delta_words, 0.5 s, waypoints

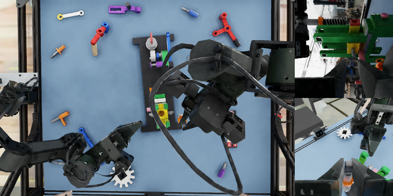R 72 438 -69, -50 58 -64, -78 2 62, 9. L -45 547 -89, 80 -1 60, 0 100 0, 16. Camera 697, -3 100 -2, 100 3 0

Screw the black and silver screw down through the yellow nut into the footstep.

R left 5 up 19 away 19 tipnear 4 cw 1 tipleft 5 close 9 L near 1 tipaway 0 close 1
